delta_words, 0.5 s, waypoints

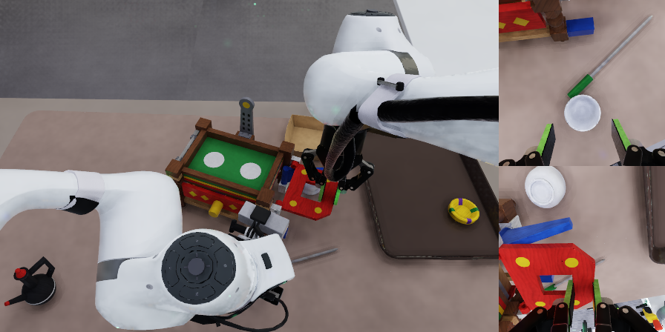R 158 625 429, -7 95 -29, 95 -3 -32, 26. L -4 668 267, 14 94 32, 91 0 -41, 72. Camera 743, 0 78 63, 100 0 0

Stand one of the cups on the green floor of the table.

R right 0 close 25 L right 7 down 36 away 12 tipnear 1 open 1
